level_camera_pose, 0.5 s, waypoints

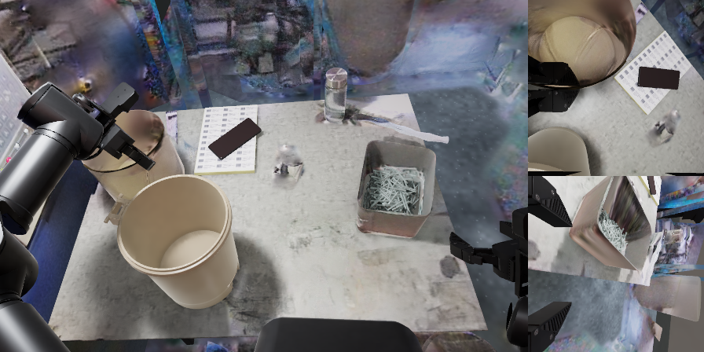R 392 812 440, -15 59 79, 98 -1 19, 108. L -363 722 619, 19 95 26, 71 5 -70, 5. Camera 939, -8 79 61, 100 10 0
R598703360485559579598499519108 L409680405519595526571505430005

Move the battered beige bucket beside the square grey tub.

L417674405527591530564506424000
